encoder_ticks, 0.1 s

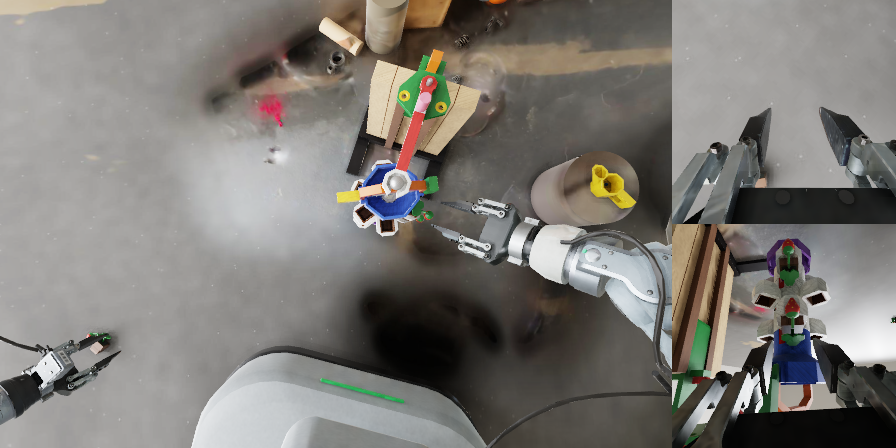R joints -29 27 -33 110 -145 17 33, 378 -58 313, 16 75 -64, -98 18 -3, 40. L joints -22 17 147 -75 -48 -44 16, -27 533 146, 40 -34 -85, -57 -82 6, 45. Camera 289 69 967, 5 7 -100, 23 -97 -5
1713,2357,1672,3295,398,2244,2425,40,1793,2237,3717,1189,1497,1543,2230,45

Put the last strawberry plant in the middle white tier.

1713,2357,1672,3295,398,2244,2425,41,1731,2286,3729,1250,1504,1558,2275,45
